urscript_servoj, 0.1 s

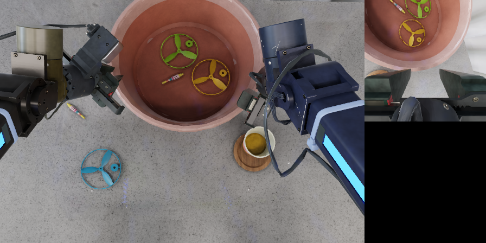R joints 14 120 86 -32 5 128, 479 -153 165, 42 2 -91, 82 -44 37, 56. L joints -7 121 80 -18 23 30, 484 127 162, 42 -44 -79, 70 72 -3, 23. Camera 252 -6 771, 22 0 -97, 0 -100 0
servoj([0.2368, 2.1011, 1.5035, -0.5523, 0.0796, 2.2361]) # right
rq_move(89) # right
servoj([-0.1239, 2.1046, 1.3955, -0.3208, 0.3929, 0.5280]) # left
rq_move(186) # left

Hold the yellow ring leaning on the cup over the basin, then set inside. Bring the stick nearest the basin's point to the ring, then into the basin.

servoj([0.2370, 2.0934, 1.4992, -0.5457, 0.0646, 2.2470]) # right
rq_move(88) # right
servoj([-0.1216, 2.0963, 1.3935, -0.3127, 0.3922, 0.5271]) # left
rq_move(184) # left
